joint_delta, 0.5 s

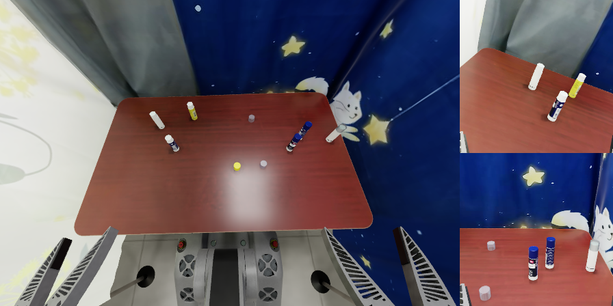R joints -144 4 9 -167 4 -24 6, 212 -267 235, 93 -2 -37, 0 -100 3, 119. L joints 142 -18 -10 -167 -18 32 -11, 208 262 213, 92 1 -40, 15 -94 32, 119. Base. Camera 225 -30 563, 43 2 -90, -1 -100 -2

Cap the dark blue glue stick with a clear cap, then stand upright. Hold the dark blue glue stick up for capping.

R500500500500500500500499 B525501500
